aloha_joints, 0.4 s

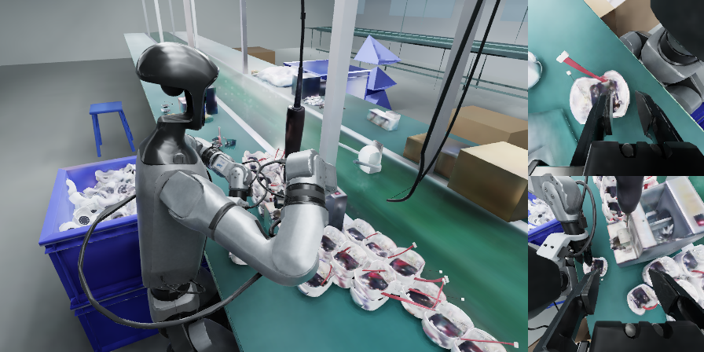R joints -58 -66 11 -31 70 83 40, 230 -75 185, 10 65 -76, 94 -30 -13, 67. L joints -42 61 -59 -42 -9 26 -58, 110 15 44, -33 -57 -76, -80 59 -9, 31. Camera -50 -572 583, 34 80 -50, 92 -39 0
[-0.738, 1.061, -1.032, -0.735, -0.156, 0.459, -1.008, 0.39, -1.014, -1.154, 0.194, -0.534, 1.218, 1.445, 0.705, 0.84]

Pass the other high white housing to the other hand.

[-0.784, 1.120, -0.935, -0.806, -0.274, 0.507, -1.055, 0.39, -1.100, -1.234, 0.333, -0.504, 1.352, 1.424, 0.609, 0.57]
